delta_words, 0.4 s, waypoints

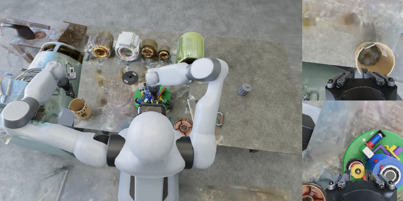R 28 1124 588, 0 100 4, -28 -4 96, 34. L -514 1109 607, 0 100 0, 21 0 -98, 16. Camera 1291, 1 89 46, 100 -1 0

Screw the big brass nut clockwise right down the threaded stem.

R right 3 down 1 near 1 ccw 42 tipright 2 close 34 L near 1 tipaway 0 open 1
